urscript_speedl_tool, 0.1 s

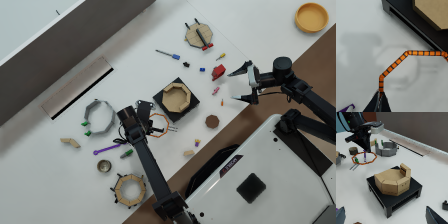R 230 974 316, -97 24 -9, -9 1 100, 88. L -115 1073 188, 8 94 33, 97 -1 -23, 4. Camera 1200, -2 98 22, 100 2 0

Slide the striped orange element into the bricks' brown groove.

speedl(in_tool([0.000, 0.000, 0.000, 0.00, 0.00, 0.00]), a=5) # right
rq_move(0) # right
speedl(in_tool([0.065, 0.032, -0.046, 0.20, -0.01, -0.64]), a=5) # left
rq_move(255) # left
